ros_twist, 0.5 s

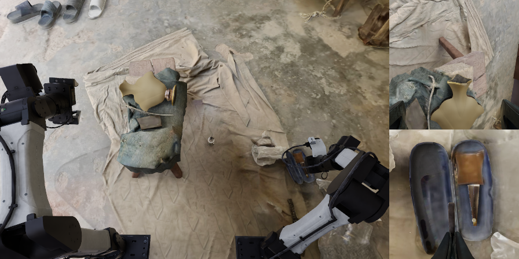R 315 -481 115, 23 4 -97, 16 -99 0, 4. L 416 360 456, 65 1 -76, 76 -6 65, 82. Camera 56 -10 1031, 41 1 -91, 1 -100 0

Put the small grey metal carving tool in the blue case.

right_twist: {linear: {x: 0.006, y: -0.020, z: -0.069}, angular: {x: 0.02, y: 0.01, z: 0.00}}
right_gripper: {position: 0.000}
left_twist: {linear: {x: 0.000, y: 0.000, z: 0.000}, angular: {x: 0.00, y: 0.00, z: 0.00}}
left_gripper: {position: 0.082}
